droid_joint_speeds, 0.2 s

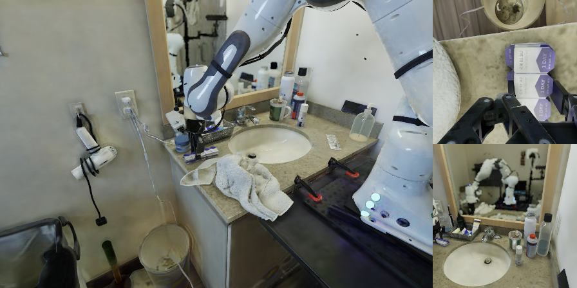R joints 25 37 3 -111 0 150 125, 552 302 22, 1 6 -100, 99 -15 0, 45. Camera -104 622 498, 72 -46 -51, -54 -84 0

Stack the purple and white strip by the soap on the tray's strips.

[0.00, -0.04, 0.00, -0.04, 0.00, 0.00, 0.00, 0.37]
